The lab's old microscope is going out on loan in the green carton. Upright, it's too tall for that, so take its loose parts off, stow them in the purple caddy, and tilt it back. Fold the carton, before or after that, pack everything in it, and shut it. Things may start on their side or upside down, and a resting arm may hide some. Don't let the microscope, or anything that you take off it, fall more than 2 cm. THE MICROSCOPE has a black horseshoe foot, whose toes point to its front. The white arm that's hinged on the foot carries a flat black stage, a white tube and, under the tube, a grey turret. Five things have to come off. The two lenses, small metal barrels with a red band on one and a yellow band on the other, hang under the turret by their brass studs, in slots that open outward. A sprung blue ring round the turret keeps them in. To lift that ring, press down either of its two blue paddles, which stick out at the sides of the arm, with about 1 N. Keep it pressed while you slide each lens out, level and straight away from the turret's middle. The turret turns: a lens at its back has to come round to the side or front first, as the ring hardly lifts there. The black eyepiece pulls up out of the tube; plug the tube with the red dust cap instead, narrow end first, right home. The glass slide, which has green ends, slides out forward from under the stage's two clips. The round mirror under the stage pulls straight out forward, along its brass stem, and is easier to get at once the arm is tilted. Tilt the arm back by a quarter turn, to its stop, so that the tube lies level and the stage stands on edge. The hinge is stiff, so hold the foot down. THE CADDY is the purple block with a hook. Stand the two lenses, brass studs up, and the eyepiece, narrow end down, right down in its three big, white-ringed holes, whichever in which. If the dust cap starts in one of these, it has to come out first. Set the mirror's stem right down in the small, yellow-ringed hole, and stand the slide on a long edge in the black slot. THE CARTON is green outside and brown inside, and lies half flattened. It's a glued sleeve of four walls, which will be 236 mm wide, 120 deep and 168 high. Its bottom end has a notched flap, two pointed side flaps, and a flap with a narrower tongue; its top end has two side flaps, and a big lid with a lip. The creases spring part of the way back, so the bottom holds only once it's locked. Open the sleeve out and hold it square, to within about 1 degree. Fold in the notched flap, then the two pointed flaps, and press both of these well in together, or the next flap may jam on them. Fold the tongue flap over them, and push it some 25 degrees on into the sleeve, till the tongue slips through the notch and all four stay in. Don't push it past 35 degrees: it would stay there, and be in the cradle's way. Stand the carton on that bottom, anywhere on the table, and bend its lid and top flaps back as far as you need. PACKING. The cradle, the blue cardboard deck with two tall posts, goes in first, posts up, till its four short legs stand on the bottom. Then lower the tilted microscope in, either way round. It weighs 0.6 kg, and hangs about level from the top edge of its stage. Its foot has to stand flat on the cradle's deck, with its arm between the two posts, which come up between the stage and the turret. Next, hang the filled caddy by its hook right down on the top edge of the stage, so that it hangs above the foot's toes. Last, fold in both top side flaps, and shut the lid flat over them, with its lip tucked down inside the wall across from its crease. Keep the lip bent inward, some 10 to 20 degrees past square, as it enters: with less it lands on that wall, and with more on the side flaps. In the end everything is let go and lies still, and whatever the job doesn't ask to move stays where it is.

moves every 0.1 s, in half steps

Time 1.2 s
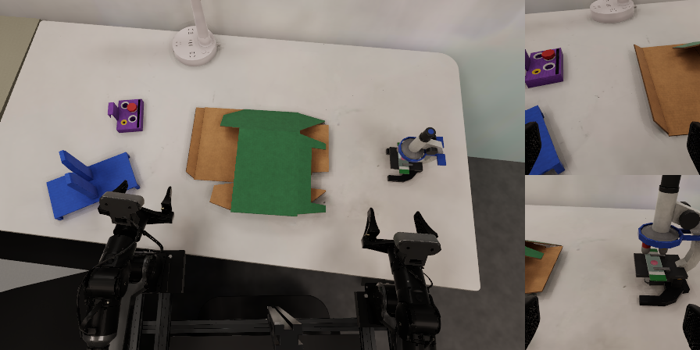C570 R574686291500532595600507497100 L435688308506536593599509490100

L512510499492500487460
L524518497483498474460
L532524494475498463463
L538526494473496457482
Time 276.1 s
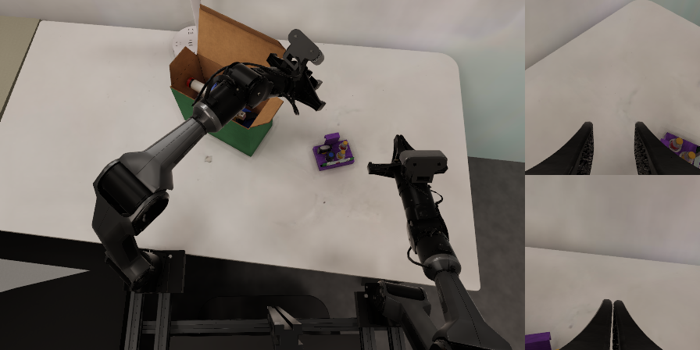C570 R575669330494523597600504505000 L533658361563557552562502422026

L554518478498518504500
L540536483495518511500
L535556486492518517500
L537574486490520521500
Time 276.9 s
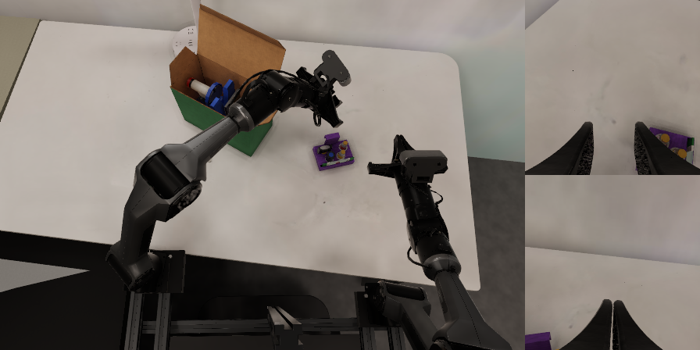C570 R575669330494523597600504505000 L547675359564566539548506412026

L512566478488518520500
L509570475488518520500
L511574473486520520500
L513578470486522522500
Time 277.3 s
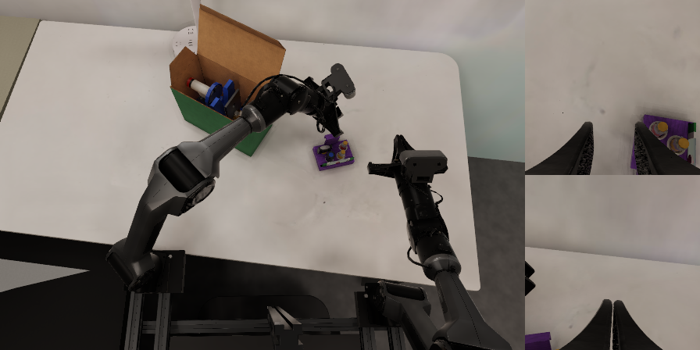C570 R575669330494523597600504505000 L550686357562572531539506408026

L507566471488518518500
L502558470488518518500
L501548474489516513500
L499542474491514513500
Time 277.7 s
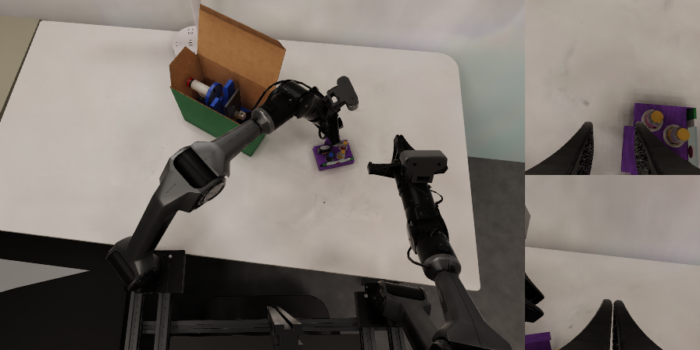C570 R575669330494523597600504505000 L552695355559577524532506405026

L497538474491514511500
L495532476491512511500
L495524478491510509500
L493522479491510509500
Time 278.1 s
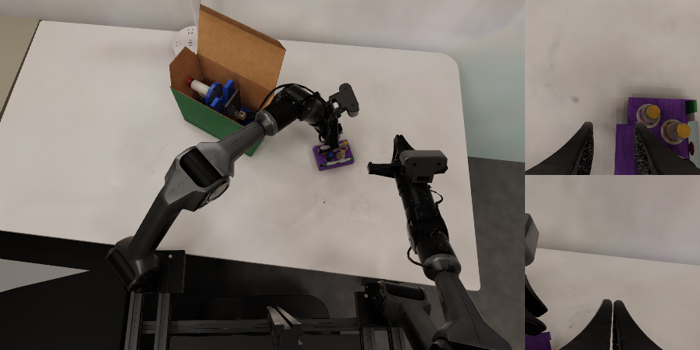C570 R575669330494523597600504505000 L552700353557579521528505404026

L493520479491508509500
L493520479491510509500
L493520479491510509500
L492516481493508509500
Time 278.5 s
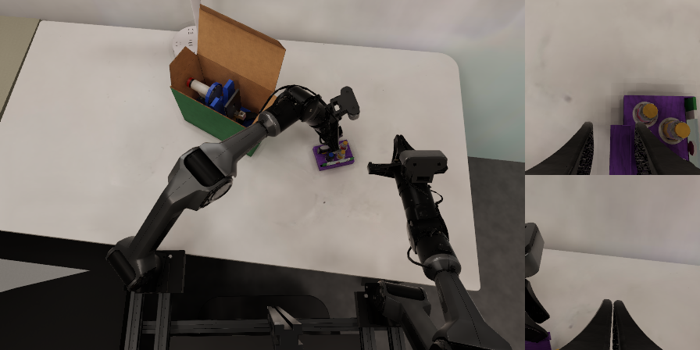C570 R575669330494523597600504505000 L553703352556580519526505403026

L490510483493506507500
L490504483493506507500
L488504485493506505500
L488504485493504505500
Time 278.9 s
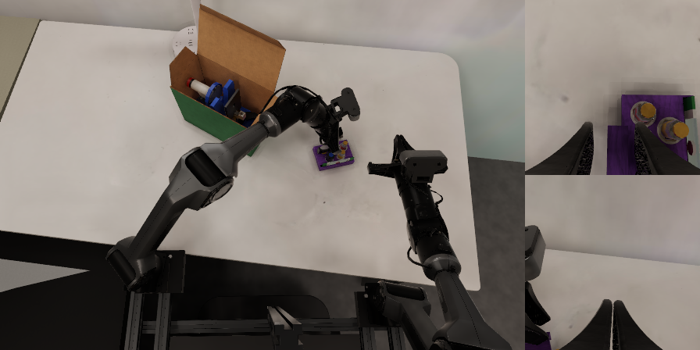C570 R575669330494523597600504505000 L553703352556581518525504403026

L488504485493504505500
L488504487493504507500
L488504487495504507500
L488504485493504507500
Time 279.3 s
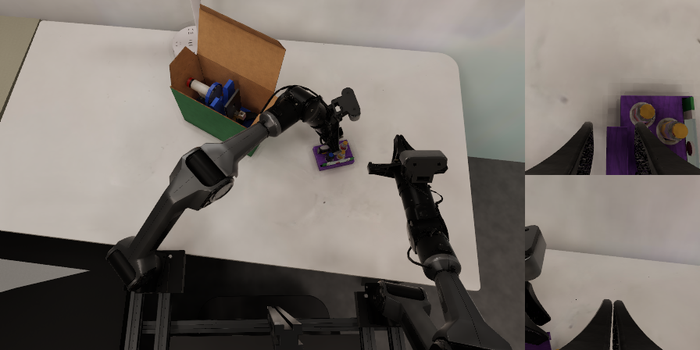C570 R575669330494523597600504505000 L553703352556581518525504403026

L486504486493504507500
L486504488495504507500
L486504488495504505500
L486504488495504505500
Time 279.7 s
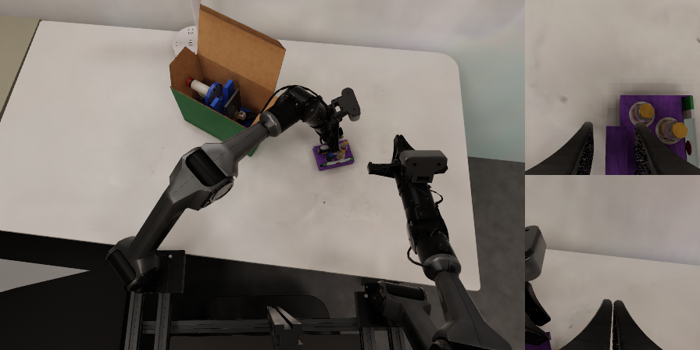C570 R575669330494523597600504505000 L553703352556581517524504403026

L486504488495504507500
L489502489495504505500
L489500489495504505500
L489500489495504505500
L489500489495504505500
L489500489495504505500
L489500489495504505500
L489500489495504505500
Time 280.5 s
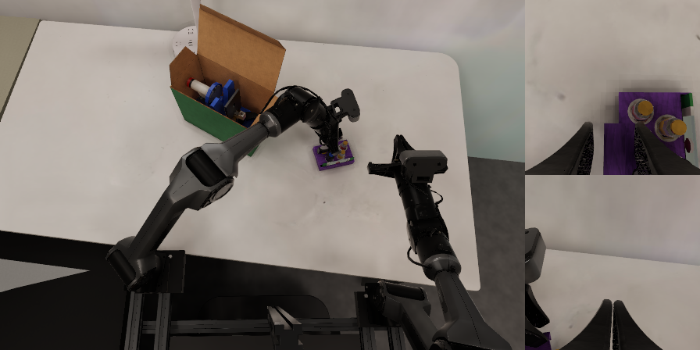C570 R575669330494523597600504505000 L553704351556581517524504403026

L491500489496504504500
L495500493
L498498496
L498496498
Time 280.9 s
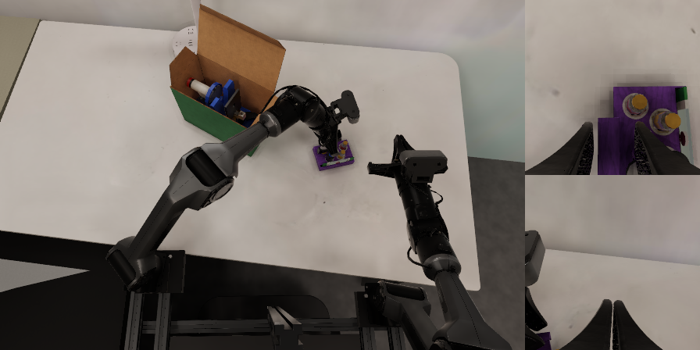C570 R575669330494523597600504505000 L552704350555582515523503403026

L498496498
L498506500
L500512502500500498500
L502516504
L500518504
L500520504
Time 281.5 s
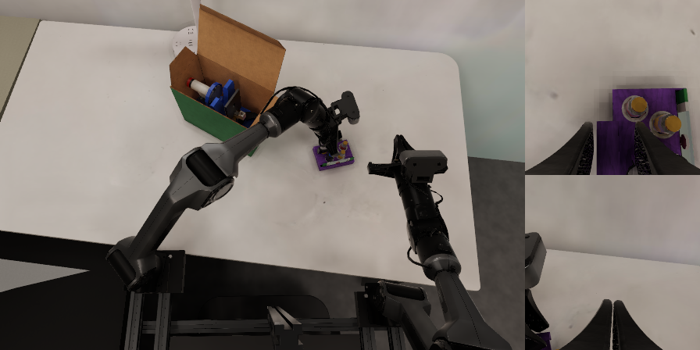C570 R575669330494523597600504505000 L553705350556582515522503402026

L499524506500498500500
L498522504
L498522504
L498522504500498500500
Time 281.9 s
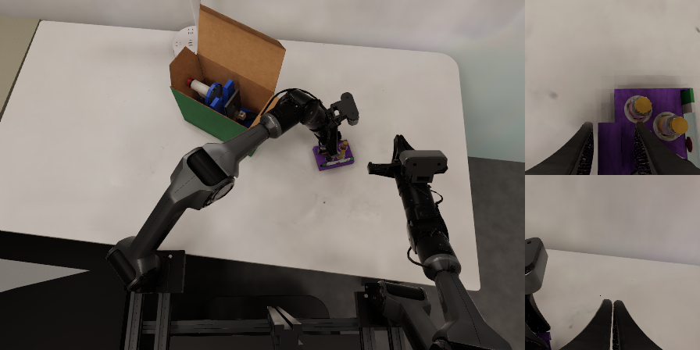C570 R575669330494523597600504505000 L553707351556582515522503403026

L498518504
L498514502
L498512500
L498510500
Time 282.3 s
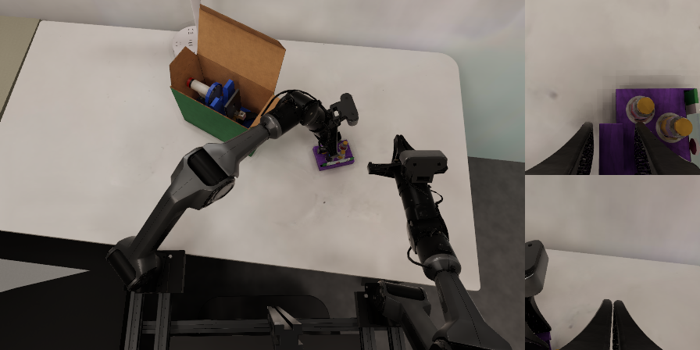C570 R575669330494523597600504505000 L553708351556582516523503403026

L498510500500500500473
L498508500500500500473
L496510500500500500485
L496510500500500500485
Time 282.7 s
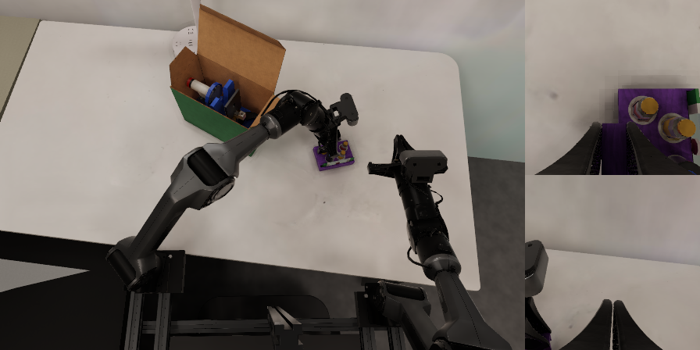C570 R575669330494523597600504505000 L553708351556581516523503403015

L498510500500500500485
L498508500
L496510500
L496510500
L498510500
L498510500
L496510500
L496510500
L498510500
L498510500
L496510500
L496510500
L496510500
L498510500
L498510500
L498508500
L498510500
L498510500
L498508500
L498508500
L498510500
L498510500
L498508500
L498510500
L498508500
L498508500
L496484500
L496460500
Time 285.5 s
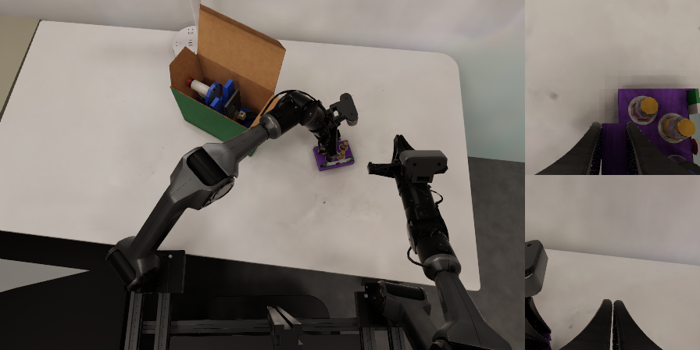C570 R575669330494523597600504505000 L553708351556581515522503403015

L490434499500498500490
L486406502
L472380503503492494490
L458358505505488489490
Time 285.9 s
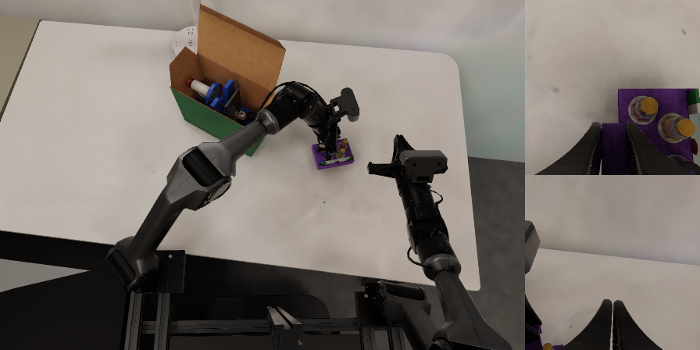C570 R575669330494523597600504505000 L551701349555583513522501402015

L446352506507486487490
L440358505507486489490
L437370497505488489490
L434378490503488492490
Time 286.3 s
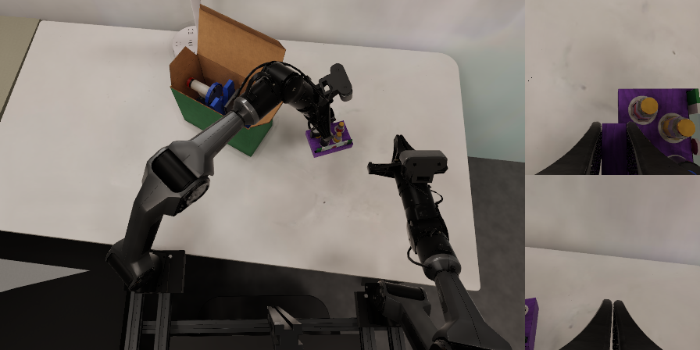C570 R575669330494523597600504505000 L542677350559578520528503404015

L429382482503488490490
L427384476503488488490
L424386473505488487490
L424388469504488485490
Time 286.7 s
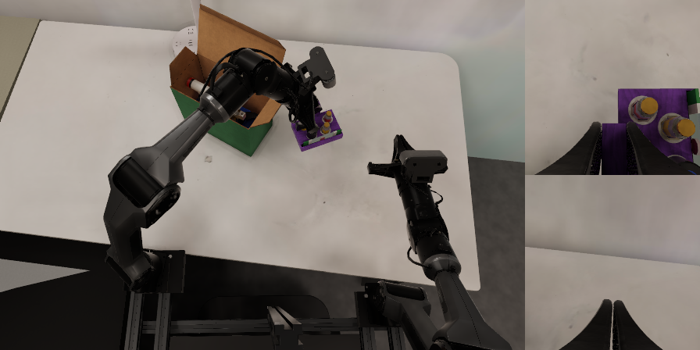C570 R575669330494523597600504505000 L530660346561575525533504406015

L413398476502480486490
L404408487501474488490
L404432505501468490490
L406452519499464494490
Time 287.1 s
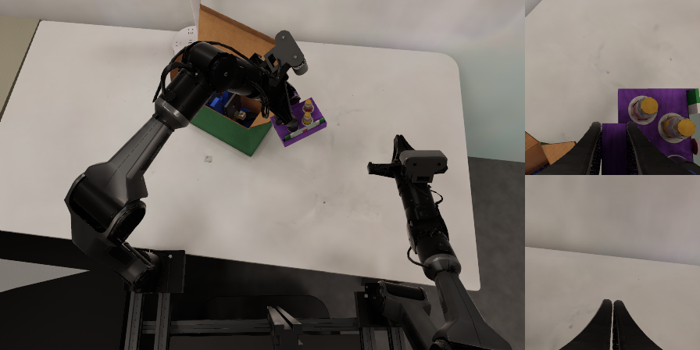C570 R575669330494523597600504505000 L516647344561572533545503411015

L416468524500466496490
L417478532500464498490
L416480536502462500490
L423480533502466500490
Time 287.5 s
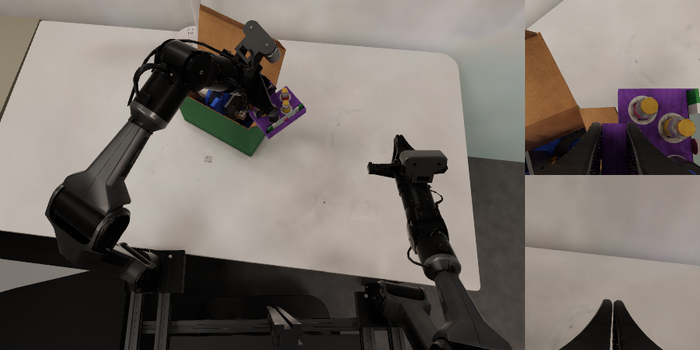C570 R575669330494523597600504505000 L504646349554573543561502421015

L424484539502464500490
L423488545500462500490
L432490540500466498490
L431496544500464500490
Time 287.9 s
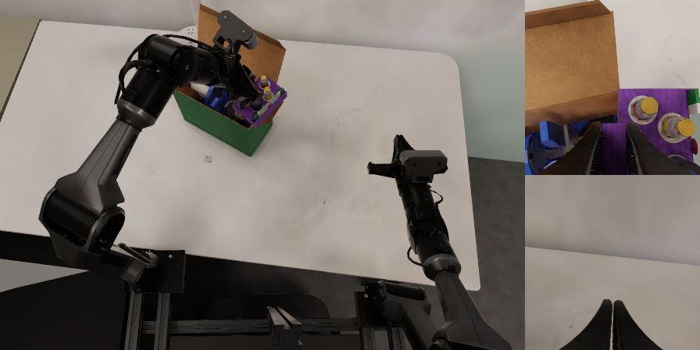C570 R575669330494523597600504505000 L494646355544574551574502433015

L429500551500462500490
L439498546500466500490
L455518544496472502490
L470530540495480505490
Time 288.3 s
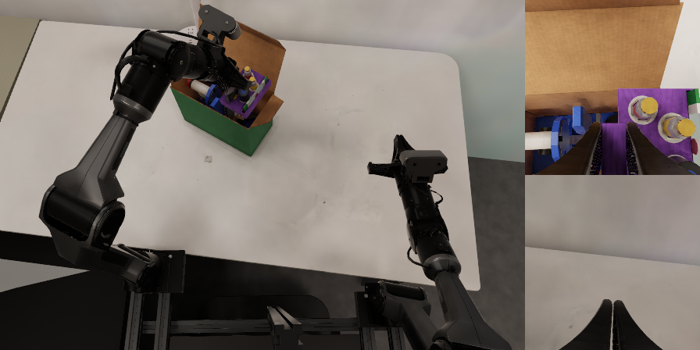C570 R575669330494523597600504505000 L486649362534576555584502445015

L480532537495484505490
L487516526498490504490
L494508521500494502490
L500504516500496502490
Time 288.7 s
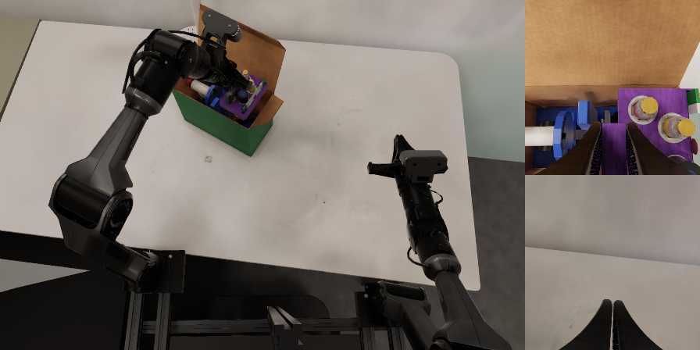C570 R575669330494523597600504505000 L485656365530580553586502448015

L502504514500498502490
L501502512
L501502510500498502490
L503500510
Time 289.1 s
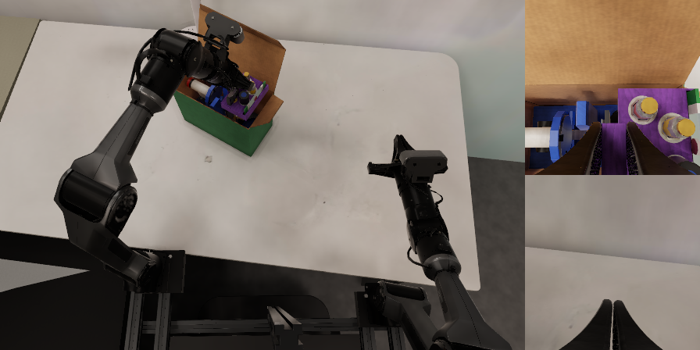C570 R575669330494523597600504505000 L485659366529581551586502448015

L505500509502500502490
L505500509
L503496510502500500490
L503490508
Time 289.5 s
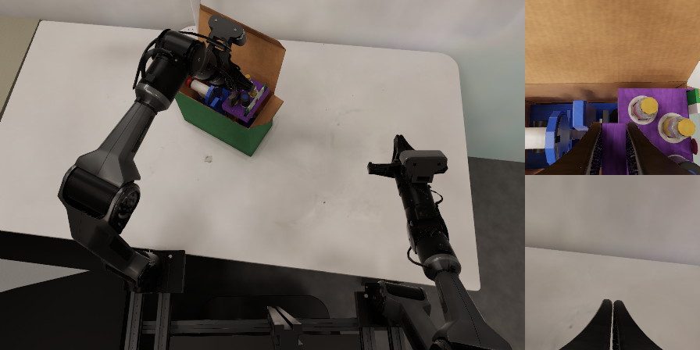C570 R575669330494523597600504505000 L486661366528582549585502448015

L501486508
L499484506
L499482506
L499482506
L499482506
L499482506
L499484506
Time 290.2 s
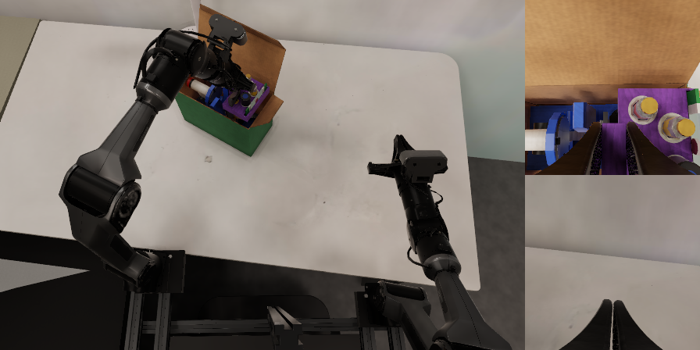C570 R575669330494523597600504505000 L486661367528582549585502448015

L498486504
L498490504
L498488504
L498488504
L498488504
L498490504
L498490504
L498492502
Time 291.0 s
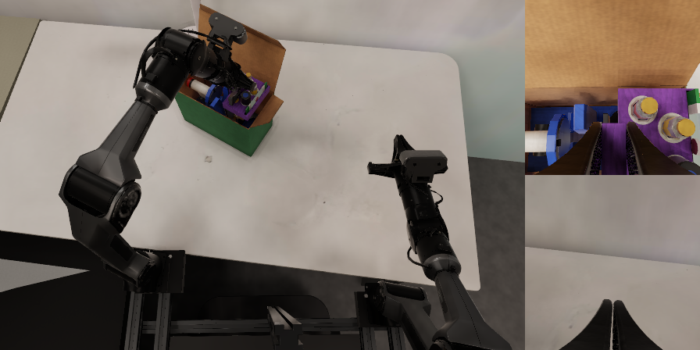C570 R575669330494523597600504505000 L486660367528582550585502448015

L498492502
L498492502
L498492502
L498494502
L498492502
L498494502
L498494502
L498494502
L498494502
L496508500504496500490
L496520498508492501490
L498532498508492499490
L500534502506496499490
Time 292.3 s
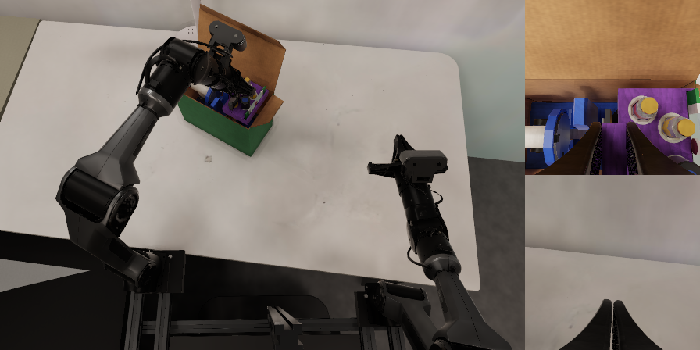C570 R575669330494523597600504505000 L485665366526582551587504450015

L500532504506498499490
L503532506506500497490
L501534506506500497490
L497534508506500497490
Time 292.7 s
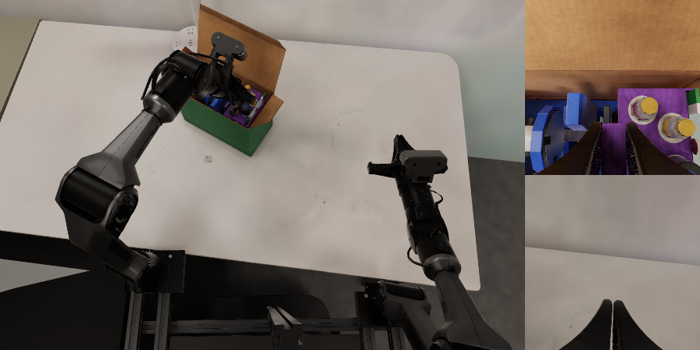C570 R575669330494523597600504505000 L485672366526582551587504450015

L489526511506498497490
L486520514
L488518514
L491518511
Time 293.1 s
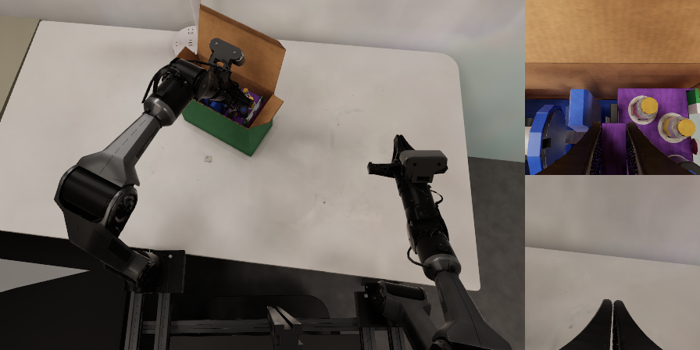C570 R575669330494523597600504505000 L484677367526581552587505450015

L497520506
L496522504
L496516504
L496514504
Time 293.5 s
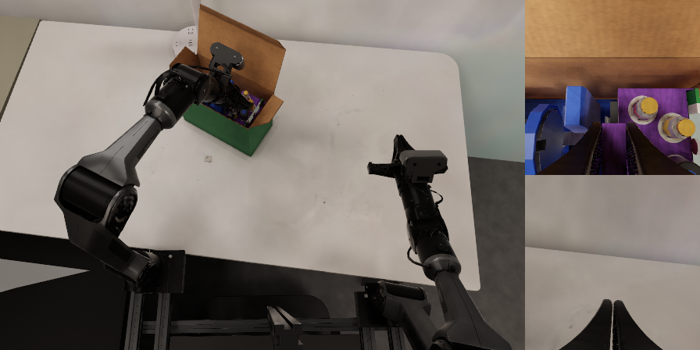C570 R575669330494523597600504505000 L484680367526581553586505450015

L498516504500500500490
L498516504
L500518504
L500520502
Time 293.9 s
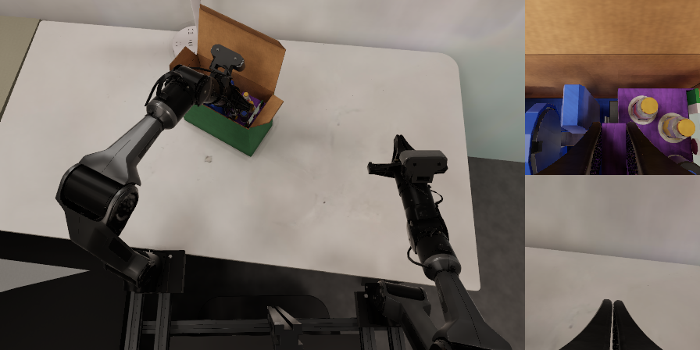C570 R575669330494523597600504505000 L484681367526581552586505450015

L500518502
L500512502
L500508502
L498508502
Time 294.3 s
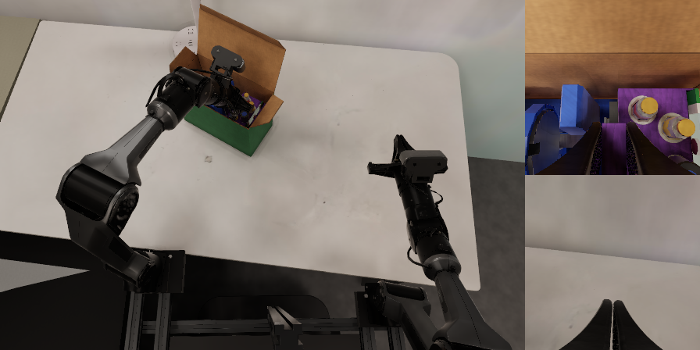C570 R575669330494523597600504505000 L484682367526581553586505450015

L498508502
L498508502
L498508500
L500508500
L500508500
L498508500
L498508500
L498508500
L498508500
L498508500
L498508500
L500508500
L500508500
L498508498
L498508498
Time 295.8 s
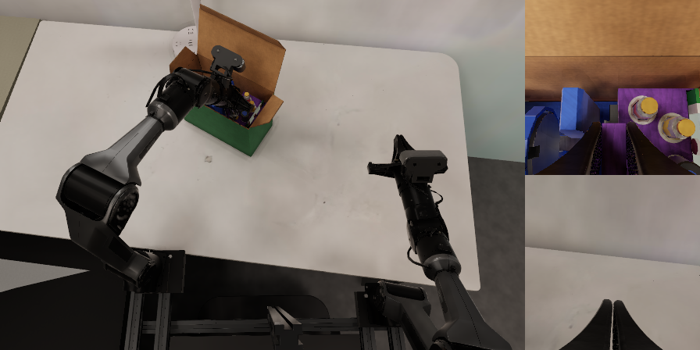C570 R575669330494523597600504505000 L484682368527580554586505450015

L498508498
L498508498
L498508498
L498508498
L498508498
L498508498
L498506498
R474498515500490500500 L498508496498500500514
R447496532502478500500 L498508496498500500508
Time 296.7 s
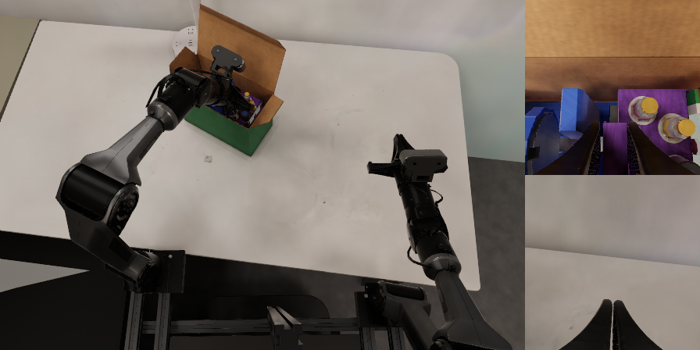C570 R574669331492523597600504507000 L484682368527580554586505450021

R427496545502470500500 L498506496498500500505
R438500536502476500500
R435502532502476500500 L498482496
R427504531500474500500 L495462493
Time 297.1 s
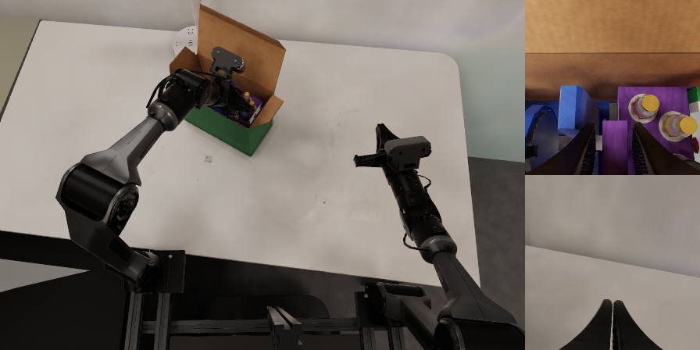C570 R564668337479522595598504521000 L484683368527580553586505450024

R418504536502472500500 L493446489
R435504526502478500500 L493448489
R432508522502478500500 L493442489
R424510523500474500500 L493440489
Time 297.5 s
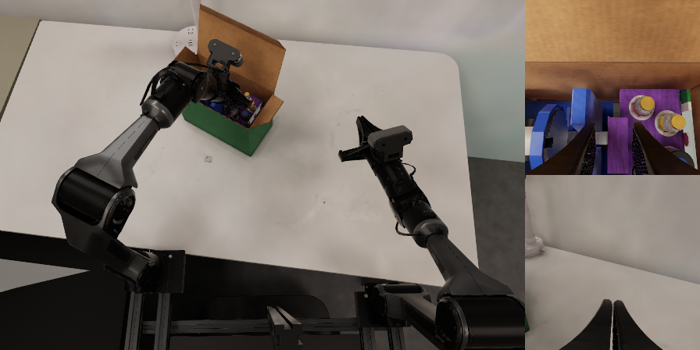C570 R554669341467520592594504533000 L483676367526580554587505451024

R412510524502470498500 L490434487
R430510518502476498500 L493446489
R429510512502478500500 L478448503502504500476
R421514511500476502500 L466448516504504502476
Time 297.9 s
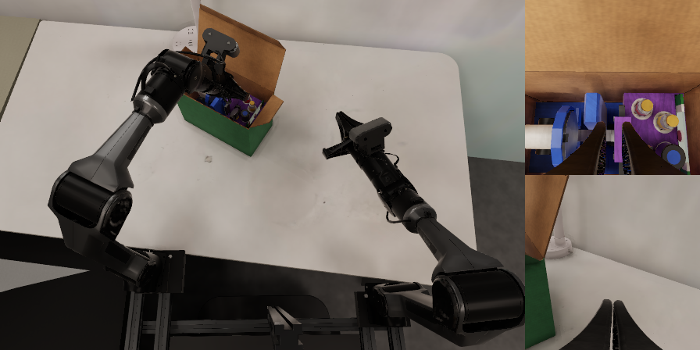C570 R542670344455520587589503546000 L481668368527580554587505450005

R411516513500472502500 L456442523508506501490
R430512508500478500500 L468452516506506501500
R428514503500478500500 L462458521506506501500
R419518499500476502500 L455458526508506501500
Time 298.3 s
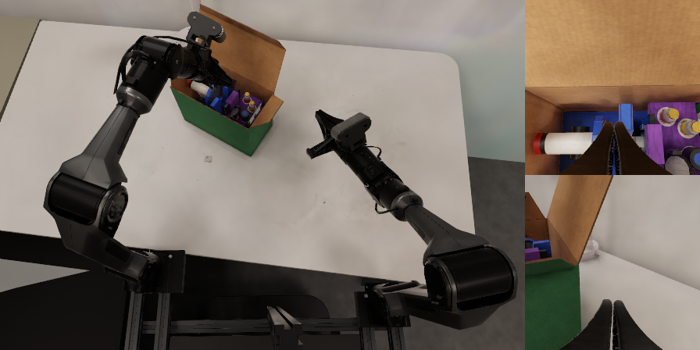C570 R531672346444519581583503556000 L474661373527577558586508449000

R409520499500474502500 L447456532510508501500
R429516498502480502500 L459468525506508501500
R429516494502480502500 L458468523506508503500
R422518491502478502500 L452466524508508503500
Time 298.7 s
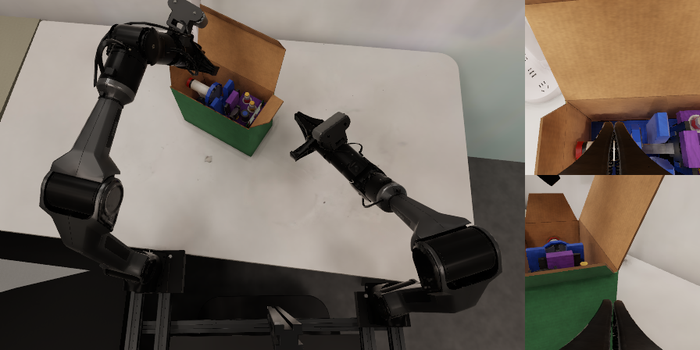C570 R519674345435517574575505566000 L466655378528573562584512448000

R412520490502474500500 L447460526511508505500
R433516492502480500500 L458470519506506503500
R448496500500488500500 L454474516506508503500
R455476507500494500500 L444478517508510503500
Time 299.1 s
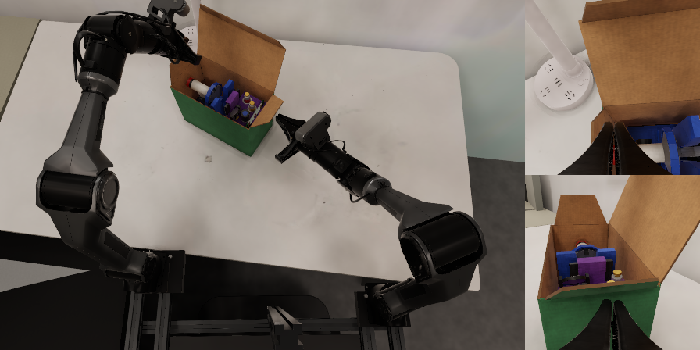C570 R509674345428516567568504573000 L457651383528570566583516447000

R457468515 L436476520511512505500
R454476520 L443508513504512500500
R452480522 L458540505495512493500
R452486522 L470564500491514489500
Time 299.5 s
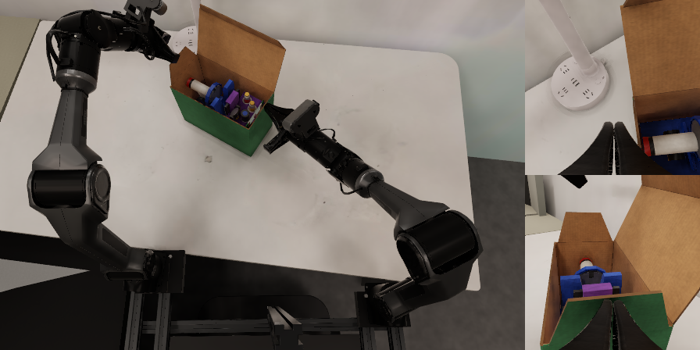C570 R502669349427515566567502574000 L446653385532568565580517443000

R449500526 L483580492488512483500
R447514528 L492584485488510481500
R449520528 L498574482490506481500
R451542528 L527546473492506487500
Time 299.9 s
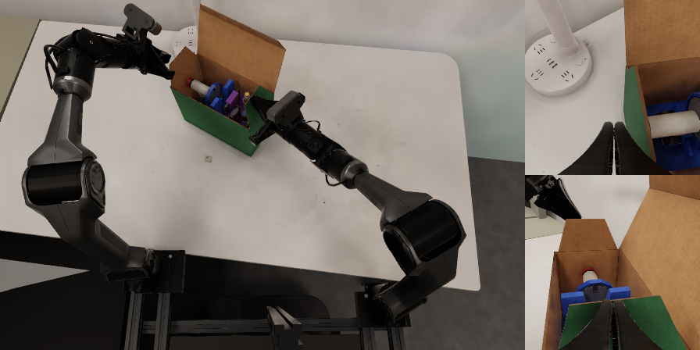C570 R494669353427515566568504574000 L444666383541570559579505439000

R449560528 L552518466497504492500
R464550518 L570510461
R481536508 L578510459
R516510486 L566530464
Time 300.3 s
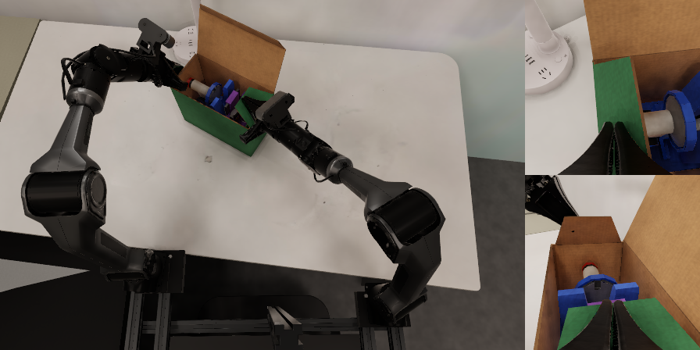C570 R489674356427516567568504573000 L452670378541569560580504440000

R543494471 L557548467
R541494469 L543540473498504498500
R551482468 L532524480498506496500
R552476466 L524510483496508496500
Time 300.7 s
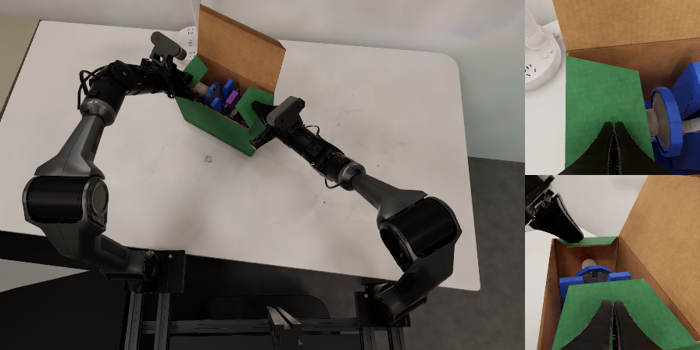C570 R497673352428518567568504573000 L456675376541568561581505441000

R547480468 L518504486496508498500
R528488481 L506490481496506498500
R511496489 L499480476496506498500
R503502494 L493474473496506498500
